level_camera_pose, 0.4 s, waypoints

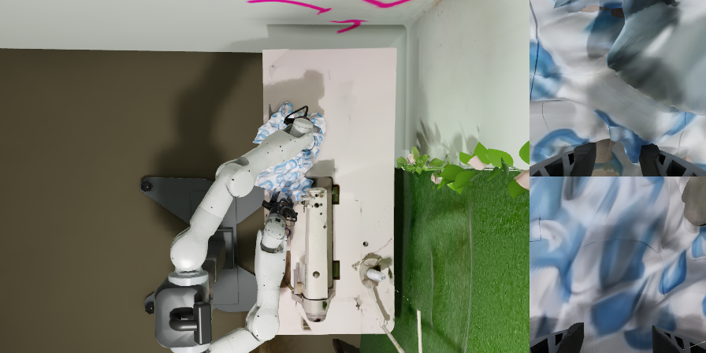R 74 1935 -136, 20 80 57, 94 2 -35, 36. L 157 1955 179, 9 96 26, -96 2 28, 24. Camera 1988, 0 100 -3, 100 0 0
R519984216520580557594502465036 L539989295509596526404502528024

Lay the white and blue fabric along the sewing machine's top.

R514977215520580557594502465000 L535980294509596526404502528000
